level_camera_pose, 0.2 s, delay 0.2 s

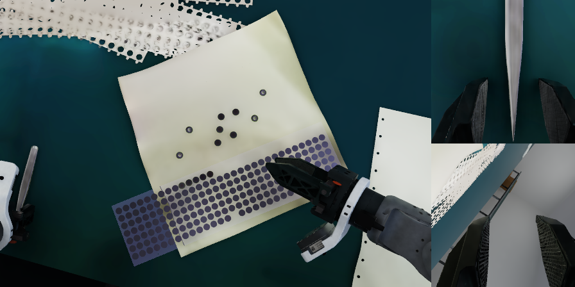R 88 697 107, -83 27 49, -45 -84 -30, 30. L -281 845 68, 7 94 34, 98 0 -18, 34. Camera 858, 1 98 19, 100 -1 0
R522674277417527549455416470030 L430711267507594534598500482034

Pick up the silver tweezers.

R522674277417527549456416470030
